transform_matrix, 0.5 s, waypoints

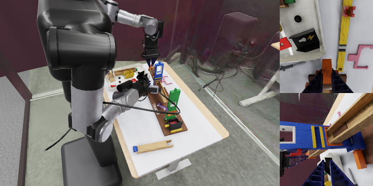R 329 71 124, 78 51 -37, -19 -38 -91, 12. L 408 228 119, -1 -5 -100, 99 -12 -1, 16. Camera -19 -605 821, 26 64 -72, 92 -38 0
right matrix: 0.603 -0.186 0.776 0.329 -0.771 -0.382 0.509 0.071 0.202 -0.905 -0.374 0.124; gripper: 0.012
left matrix: 0.124 0.992 -0.012 0.408 0.991 -0.125 -0.047 0.228 -0.048 -0.006 -0.999 0.119; gripper: 0.016

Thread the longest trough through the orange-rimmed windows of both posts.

right matrix: 0.604 -0.185 0.775 0.329 -0.771 -0.383 0.509 0.071 0.203 -0.905 -0.374 0.124
left matrix: 0.129 0.992 -0.012 0.407 0.991 -0.129 -0.046 0.214 -0.047 -0.006 -0.999 0.118; gripper: 0.000
